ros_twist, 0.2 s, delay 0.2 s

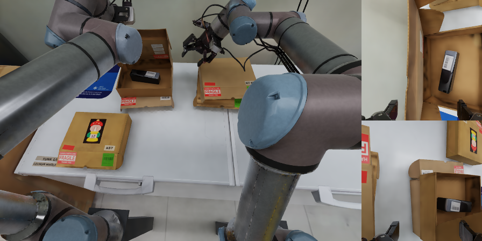R 701 6 224, -3 59 -81, -4 81 59, 88. L 661 269 352, 53 3 -85, -84 -4 -53, 88. Camera 75 2 750, 50 5 -87, 6 -100 -2

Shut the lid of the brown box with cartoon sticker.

right_twist: {linear: {x: 0.000, y: 0.000, z: 0.000}, angular: {x: 0.00, y: 0.00, z: 0.00}}
right_gripper: {position: 0.088}
left_twist: {linear: {x: -0.166, y: -0.014, z: -0.128}, angular: {x: -0.01, y: 0.19, z: 0.02}}
left_gripper: {position: 0.088}
